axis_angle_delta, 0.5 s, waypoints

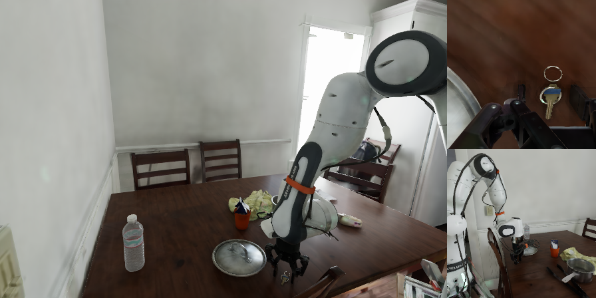R 393 -57 9, 0 0 -100, -99 -12 0, 50. Camera 189 564 582, 59 -77 -23, -79 -61 3

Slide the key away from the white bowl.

position: 0.0 0.0 0.2; gripper: 0.7
